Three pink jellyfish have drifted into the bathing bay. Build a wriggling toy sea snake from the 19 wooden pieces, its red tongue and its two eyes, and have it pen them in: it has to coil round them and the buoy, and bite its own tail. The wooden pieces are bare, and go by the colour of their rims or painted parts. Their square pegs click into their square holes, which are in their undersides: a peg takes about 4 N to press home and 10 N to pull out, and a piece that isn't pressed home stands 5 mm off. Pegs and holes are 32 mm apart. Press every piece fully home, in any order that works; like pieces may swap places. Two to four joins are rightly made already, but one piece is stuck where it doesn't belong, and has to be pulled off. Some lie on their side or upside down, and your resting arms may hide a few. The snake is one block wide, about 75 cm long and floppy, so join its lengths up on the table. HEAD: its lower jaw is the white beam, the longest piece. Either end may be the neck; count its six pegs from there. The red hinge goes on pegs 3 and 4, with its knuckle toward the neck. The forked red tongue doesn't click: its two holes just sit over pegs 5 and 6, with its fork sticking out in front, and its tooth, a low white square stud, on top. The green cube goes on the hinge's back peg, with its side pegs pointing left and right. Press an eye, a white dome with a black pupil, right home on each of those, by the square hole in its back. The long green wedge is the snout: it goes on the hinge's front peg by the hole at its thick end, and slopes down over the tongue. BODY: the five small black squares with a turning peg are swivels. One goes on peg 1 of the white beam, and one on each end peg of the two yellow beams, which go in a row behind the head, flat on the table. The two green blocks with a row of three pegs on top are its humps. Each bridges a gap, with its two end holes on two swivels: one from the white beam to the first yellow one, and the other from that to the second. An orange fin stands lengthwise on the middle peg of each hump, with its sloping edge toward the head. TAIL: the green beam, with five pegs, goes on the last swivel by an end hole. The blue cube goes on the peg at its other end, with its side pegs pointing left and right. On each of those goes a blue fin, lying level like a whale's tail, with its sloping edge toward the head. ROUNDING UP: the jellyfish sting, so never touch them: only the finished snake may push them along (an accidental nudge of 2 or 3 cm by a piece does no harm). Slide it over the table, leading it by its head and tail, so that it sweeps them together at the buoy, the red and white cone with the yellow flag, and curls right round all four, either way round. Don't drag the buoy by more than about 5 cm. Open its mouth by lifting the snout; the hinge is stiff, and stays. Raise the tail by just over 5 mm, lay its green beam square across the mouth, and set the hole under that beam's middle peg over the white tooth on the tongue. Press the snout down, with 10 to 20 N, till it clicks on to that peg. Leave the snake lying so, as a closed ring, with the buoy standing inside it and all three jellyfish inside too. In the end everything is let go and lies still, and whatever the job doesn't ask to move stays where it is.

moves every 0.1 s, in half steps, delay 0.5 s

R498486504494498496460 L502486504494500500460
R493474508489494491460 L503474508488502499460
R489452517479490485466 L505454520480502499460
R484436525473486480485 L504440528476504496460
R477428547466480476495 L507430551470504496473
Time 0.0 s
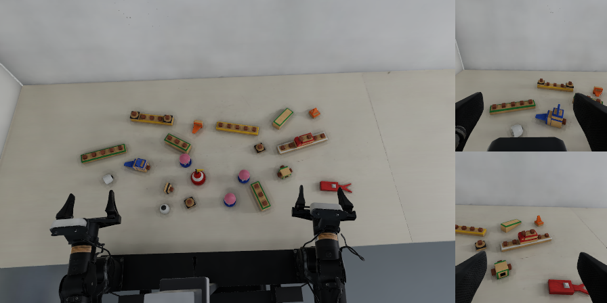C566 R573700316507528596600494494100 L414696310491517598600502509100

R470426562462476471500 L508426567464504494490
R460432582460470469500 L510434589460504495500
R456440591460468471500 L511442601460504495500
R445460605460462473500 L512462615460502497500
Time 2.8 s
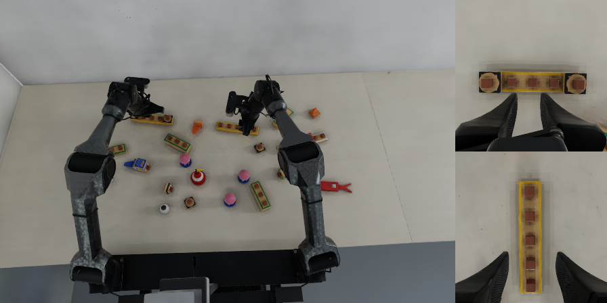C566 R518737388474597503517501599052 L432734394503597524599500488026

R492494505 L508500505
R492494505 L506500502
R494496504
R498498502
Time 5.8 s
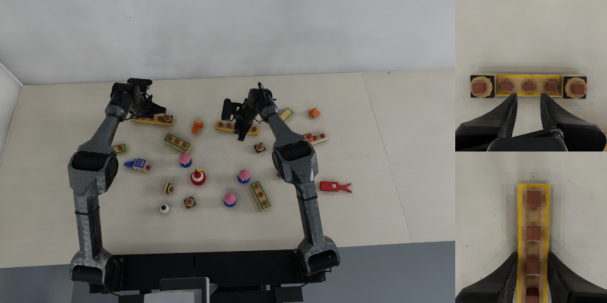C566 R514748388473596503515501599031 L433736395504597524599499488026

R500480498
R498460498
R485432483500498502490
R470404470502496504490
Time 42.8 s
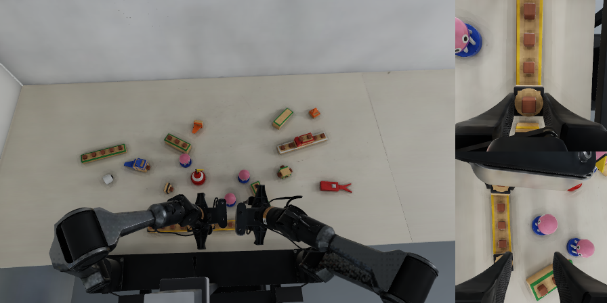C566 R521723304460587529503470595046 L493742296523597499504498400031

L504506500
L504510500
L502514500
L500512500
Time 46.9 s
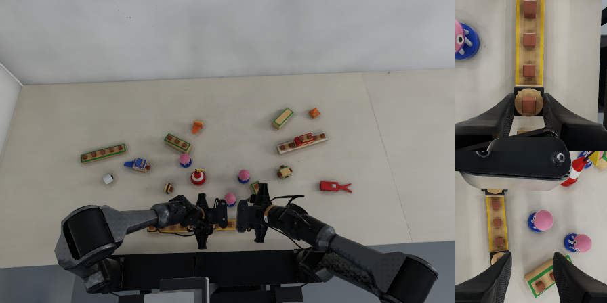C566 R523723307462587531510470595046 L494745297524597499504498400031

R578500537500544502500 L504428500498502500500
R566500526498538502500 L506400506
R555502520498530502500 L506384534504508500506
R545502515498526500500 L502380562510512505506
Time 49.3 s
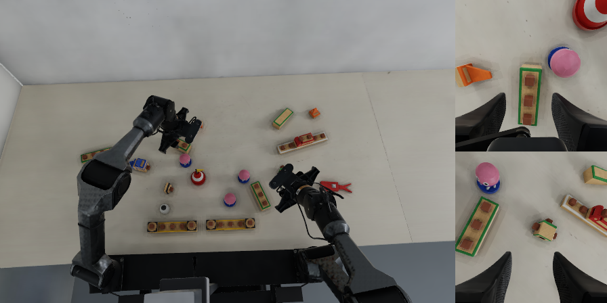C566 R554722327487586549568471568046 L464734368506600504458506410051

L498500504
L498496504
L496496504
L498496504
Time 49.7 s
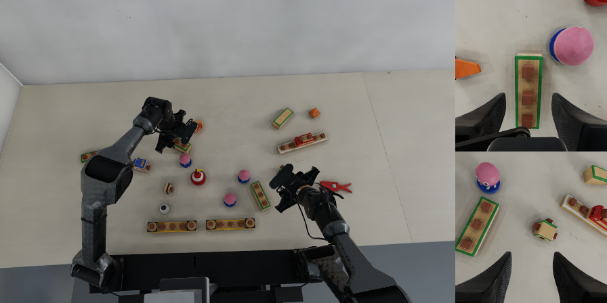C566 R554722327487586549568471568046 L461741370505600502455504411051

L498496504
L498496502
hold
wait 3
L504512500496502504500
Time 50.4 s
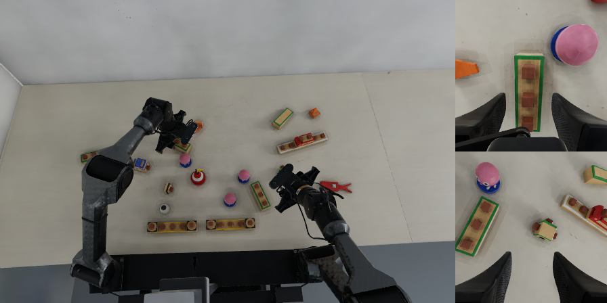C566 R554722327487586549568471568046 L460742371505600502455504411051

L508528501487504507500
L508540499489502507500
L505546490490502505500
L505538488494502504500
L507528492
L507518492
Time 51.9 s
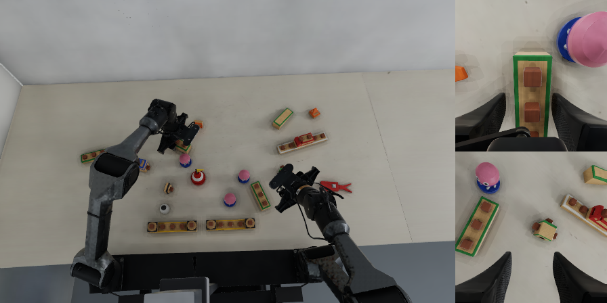C566 R554722327487586549568471568046 L460749372501600499453499412051

L500502500500498500470
L500502500500500500470
L500502500
hold
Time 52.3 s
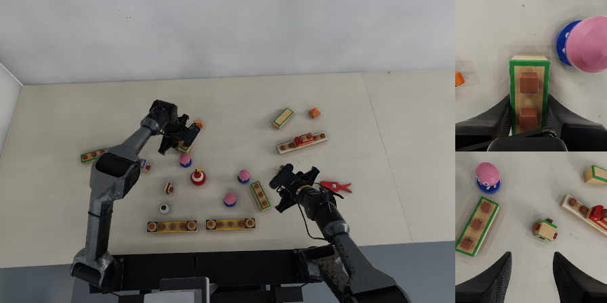C566 R554722327487586549568471568046 L461749371501600498453499412031

hold
hold
R490504499494504504505 L502480500
R480508499487508507505 L502458500502500498490
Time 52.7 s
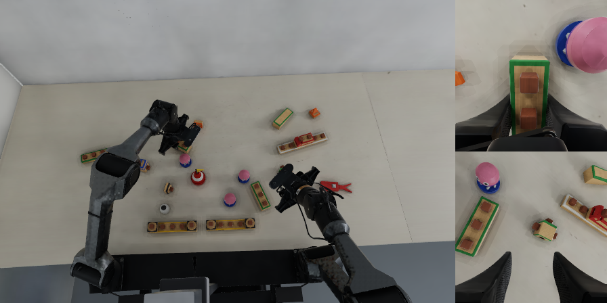C566 R554722327487586549568471568046 L461749371501600498453499412031

R468512496477514509500 L508424499506498496490
R460516493471518510500 L512394497512498495490
R451522489463526510500 L523362487521494491490
R445526486457532507500 L532348474525492488490
R445528482456536501500 L550368443517486487490
R447528480458536497500 L567390420511482487490
R455526479464532494500 L579430395499478490490
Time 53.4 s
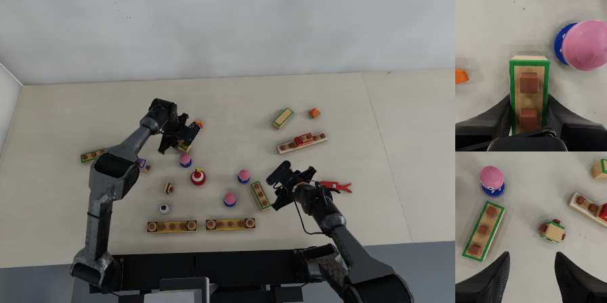C566 R551724327486590542572480566050 L461745371501600499453500412031

R463524480471528490500 L584456381493476491490
R473530482479520491500 L577474373488472493490
R481538487485516491500 L569480368488470493490
R491540491492508493500 L557480363490470493490
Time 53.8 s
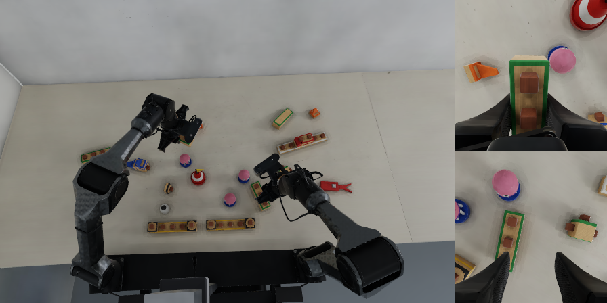C566 R542728325489597522583497555050 L467724366506599509458511410031

R496538498 L549480361493470491490
R498524502 L536482358493468489490
R500514500 L524486357495468490490
R502508496 L511502362495468488490
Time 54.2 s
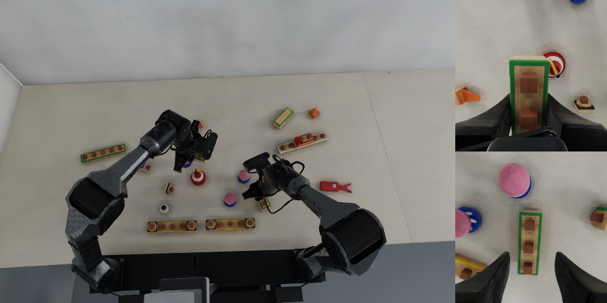C566 R536733323495600507591502542050 L480719345507600505470507405031

R502506494 L503518368495470488490
R502504494 L499542402497476490490
R502504494 L499558432499480490490
R502504496 L501558462501486490490
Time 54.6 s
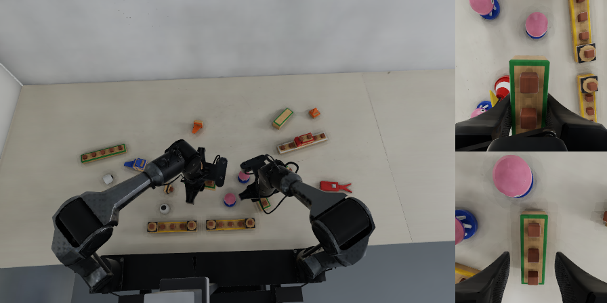C566 R535738323497600504592501539050 L487719321507600500485501401031

L503552478501490490490
L507542492501494492490
L508540497500496494490
L508524499
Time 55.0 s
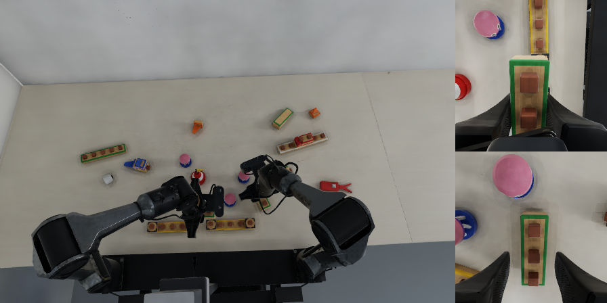C566 R535738322497600504592501539050 L486725301509600498499498400031

L506510498
L506500498
L504498498
L504496498
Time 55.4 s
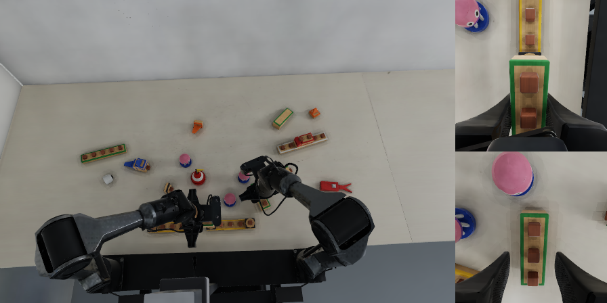C566 R535739322497600505592501540050 L485734297511599499503499400031

L504496498
L504496498
L502496500
hold
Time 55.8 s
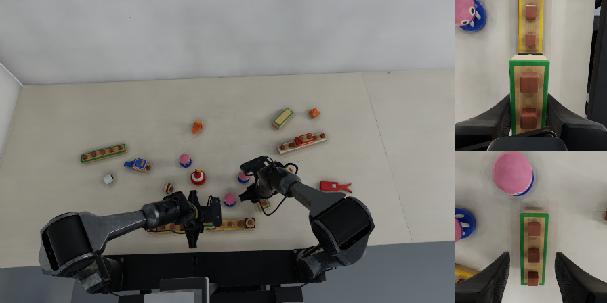C566 R535739322498600505592500540050 L485737297512599499504499400031

hold
hold
hold
L502500500
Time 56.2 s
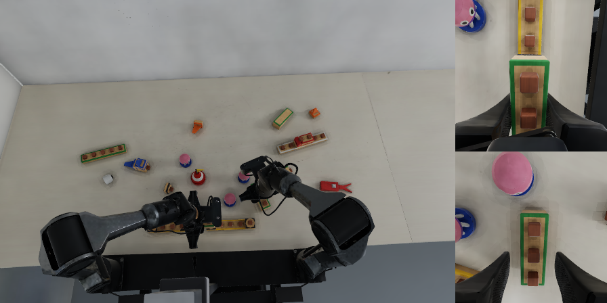C566 R535739322498600505592500540050 L485737296512599499505498400031

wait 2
L500504500
hold
L500504500
L500504498
L500504498
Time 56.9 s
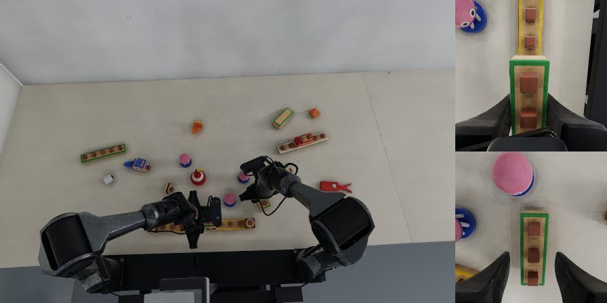C566 R535739322498600505592500540050 L486737297513599499505499400031

L500506498
L498506500
L498508500
L498512500
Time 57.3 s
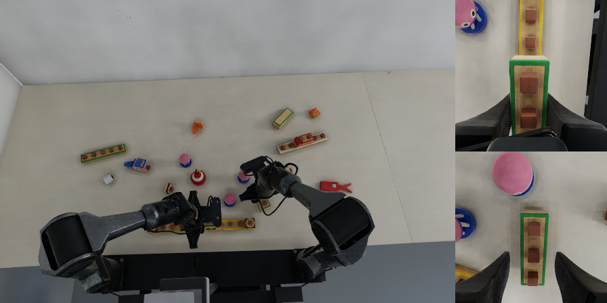C566 R535739322498600505592500540050 L486737297513599500505499400031

L500510500
L498510500
L498506500
L498506500
L498506500
L498506500
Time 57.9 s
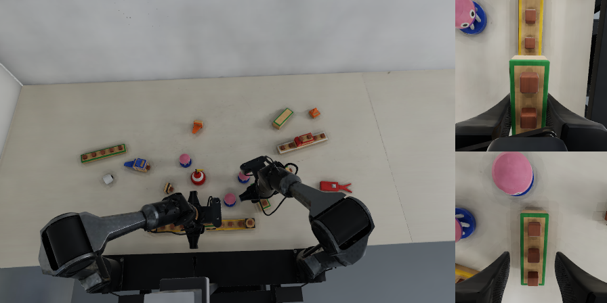C566 R535739322498600505592500540050 L486737297514599500505499400031

L498506500
hold
hold
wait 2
L496500504500498502490
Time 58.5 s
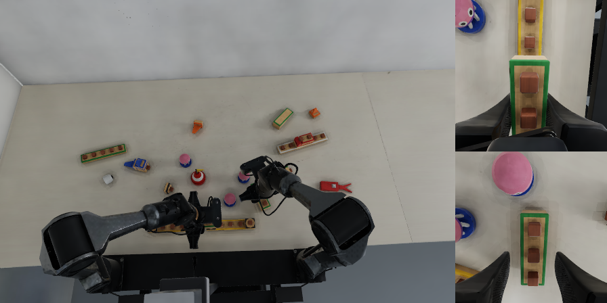C566 R535739322498600505592500540050 L486738296513599499505499400031

L494500506
L496500502
hold
L498502498502502502490
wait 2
L498502500500500504490
L498502500500500506490
L498502500500500506490
L500500500500502506490
L500500500500502506490
L500500500500500506490
L500500500500500506490
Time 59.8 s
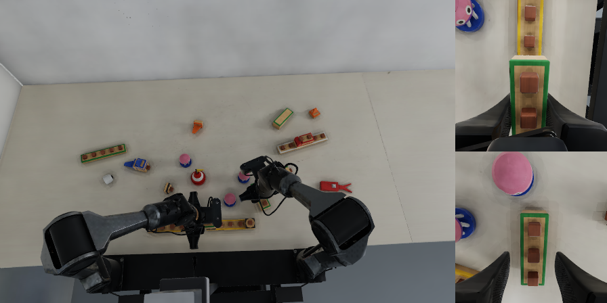C566 R535739322498600505592500540050 L486739296513599499505499400031

L500500500499500510490
L500502500499500514490
L500502500499500510490
hold
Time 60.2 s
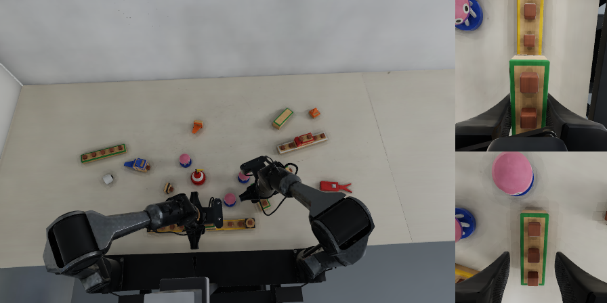C566 R535739322498600505592500540050 L486739296510600499505499400031

hold
hold
hold
L500506500500500502490
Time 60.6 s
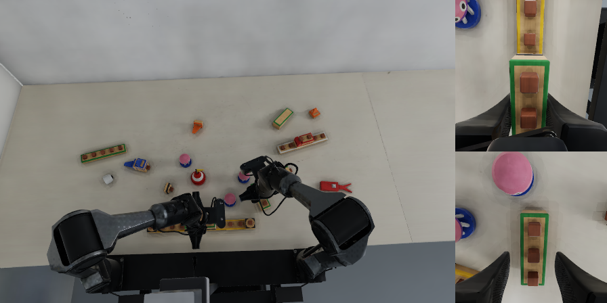C566 R535739322498600505592500540050 L486739296505600499505499400031

L502512502500500504490
L496516498500500506490
L490518495498500506490
L484522493497500508490
L479526491495502510490
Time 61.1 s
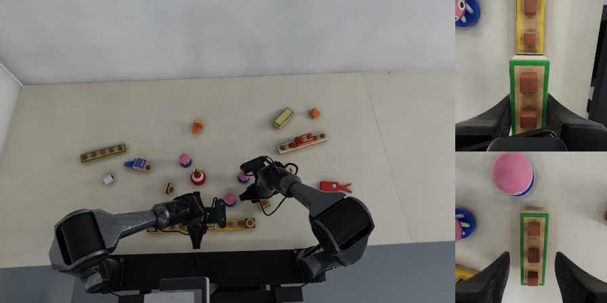C566 R535739322498600505592500540050 L486740296503600499505499400031

L475528486493500512490
L471532486493500514490
L473530486493500512490
L469532484493502514490
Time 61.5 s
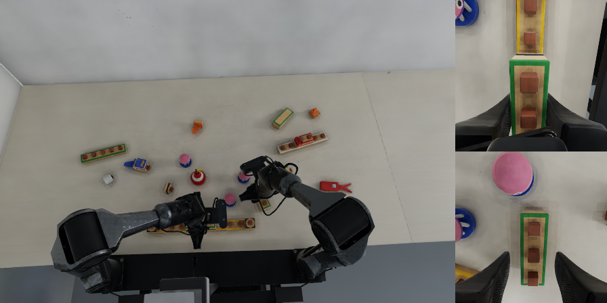C566 R535739322498600505592500540050 L486740296501600499505499400031

L465532484493502514490
L463532482493502516490
L459536479491502517490
L455540477491502517490
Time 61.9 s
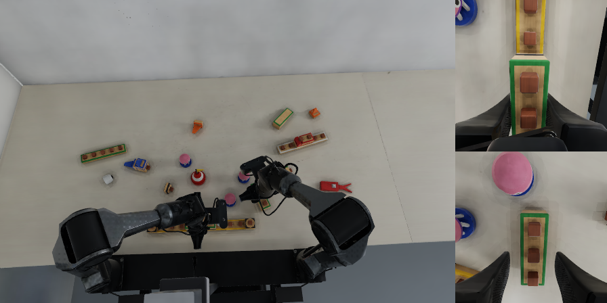C566 R535739322498600505592500540050 L486741296501600499505499400031

L453540477491502519490
L457538479491500517490
L459538479491502517490
L457538479491502517490
L457538479491502517490
L457538479491502517490
L457538479491500517490
L457538479491500517490
L457538479491500517490
R504516500500502500500 L479518491495500510490
R506532502498504500500 L500496500500500500490
R504544502 L496500498500500502516
R502546504 L494502498500500502516
R500536504 L494502498500500502513
R500526504 L496502498
R502516502 L496488498
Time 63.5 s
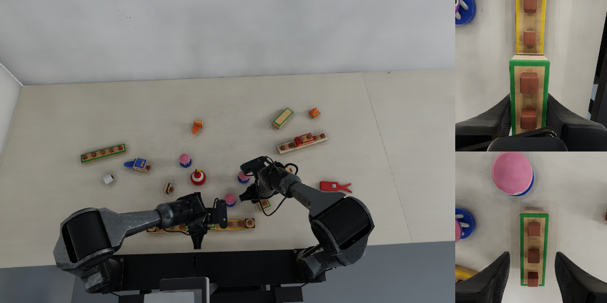C566 R535740322498600505592500540050 L485741296500600499505499400031

R502510500 L496472498
R502506498 L498454498
R502504498 L502440500
R502504500 L502440500
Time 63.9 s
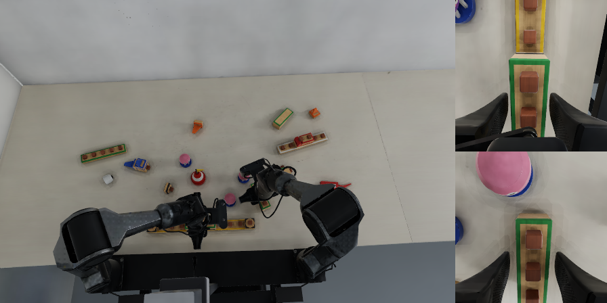C566 R535746322498600504592500540050 L485741296500600499505499400046

R502504500 L502444500
R502502500500502500460 L502452500
R502502500500500500460 L502456500
R500500500500500500464 L502470500
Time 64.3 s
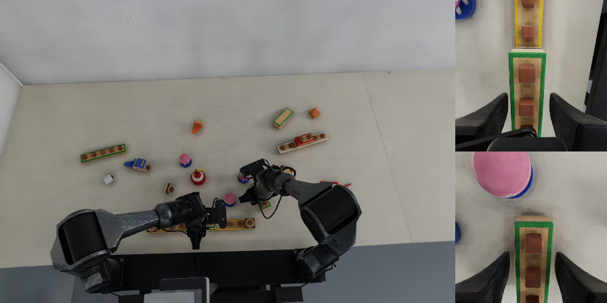C566 R535747322498600504592500540050 L484738296498600498505498400046

R500500500500500500469 L502482500
R500500500500500500469 L502490498
R500500500500500500469 L502490500
L502490500
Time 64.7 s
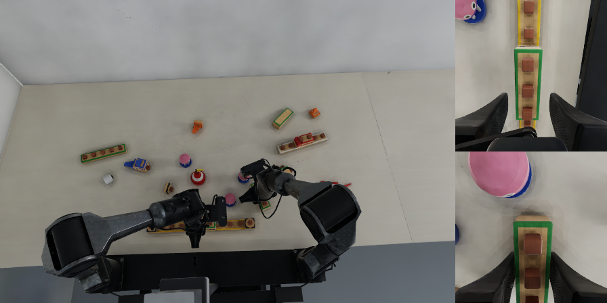C566 R535747322498600504592500539033 L484730296498600498505498400046

L502492500
L502494500
hold
hold
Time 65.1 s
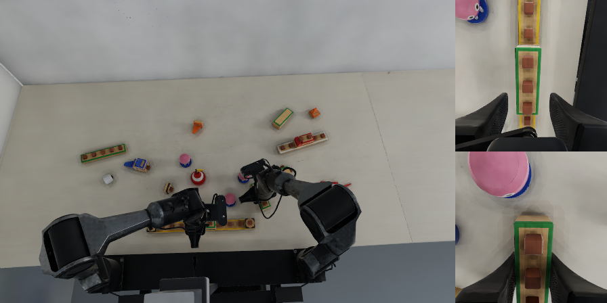C566 R535747322498600504592501539031 L484728296498600498505498400046

hold
hold
hold
R502480500
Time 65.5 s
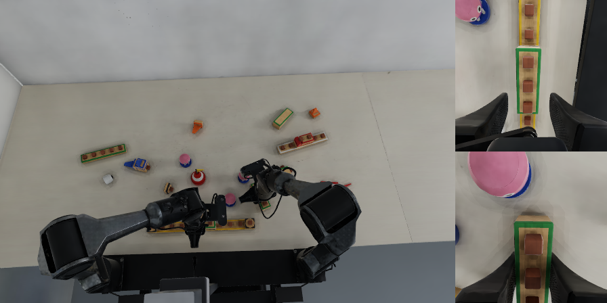C566 R535747322498600504592501539031 L484727296499600498505499400046

R502462500
R530452504500506500490
R555448510500514500490
R592458510500524500490
R618470502500530498490
R629482485498532498490
R626486472498532500490
R602500467498528500490
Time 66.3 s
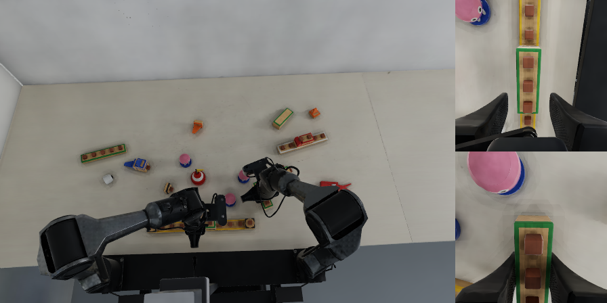C566 R538743323498600504593501536031 L484727296499600499505499400046

R582512467500522500490
R547528479500514500490
R522536495504506500490
R506538504
